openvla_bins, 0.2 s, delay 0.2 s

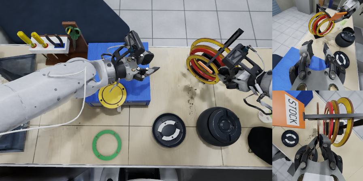R 300 -56 580, -43 -24 87, 72 -67 18, 5. L 60 -91 560, 90 -23 37, 37 86 -36, 32. Camera 753, 0 -28 -96

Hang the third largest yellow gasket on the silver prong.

128 128 128 128 128 128 37 121 145 136 94 104 148 67
